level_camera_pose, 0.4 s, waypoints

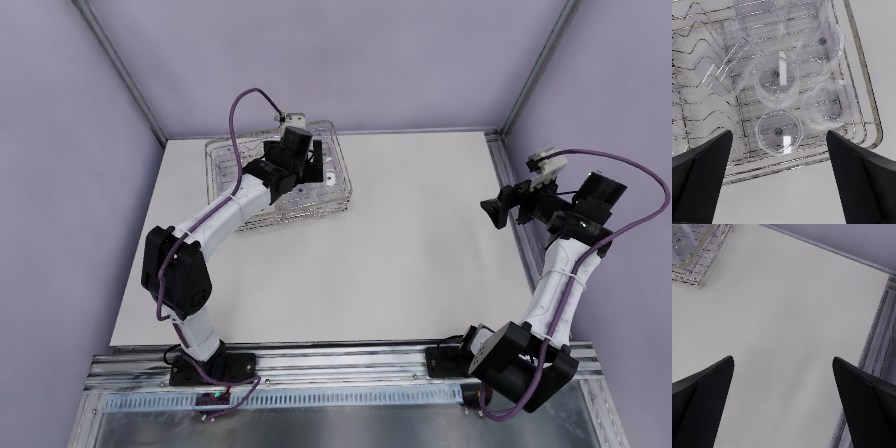R 347 668 463, -43 34 83, 89 -1 46, 90. L -116 738 602, 0 59 81, 100 0 0, 84. Camera 947, -2 86 51, 100 2 0
R587667366457534583589499546090 L471685400500559581600500500084

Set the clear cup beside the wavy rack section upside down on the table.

L471702401500570571600500500084
